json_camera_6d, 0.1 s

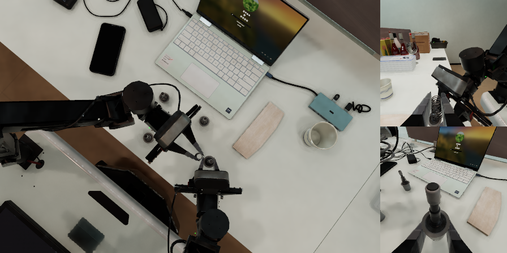R 49 94 769, 5 -89 46, 100 6 1, 26. L 18 65 660, 74 67 -7, -67 74 -10, 13. Camera 889, 0 -12 -99
{"right": {"position": [0.049, 0.094, 0.769], "rotation": [0.038, -0.462, -0.886, 0.998, 0.060, 0.012], "gripper": 0.026}, "left": {"position": [0.018, 0.065, 0.660], "rotation": [0.015, -0.126, -0.992, -0.670, 0.736, -0.103], "gripper": 0.013}}

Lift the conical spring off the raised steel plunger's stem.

{"right": {"position": [0.076, 0.073, 0.775], "rotation": [0.030, -0.442, -0.896, 0.997, 0.076, -0.004], "gripper": 0.000}, "left": {"position": [0.015, 0.046, 0.659], "rotation": [0.000, -0.123, -0.992, -0.660, 0.746, -0.092], "gripper": 0.007}}
